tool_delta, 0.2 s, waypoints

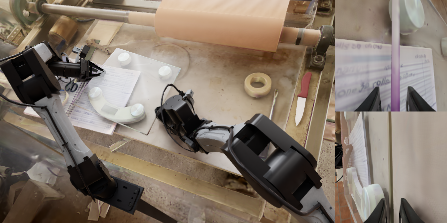R -188 671 427, -64 42 65, 38 90 -21, 15. L -428 651 630, 74 62 24, 67 -68 -30, 26. Camera 695, -20 83 52, 97 23 0

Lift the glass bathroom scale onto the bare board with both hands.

R501492496499500501485 L503507497499501503474
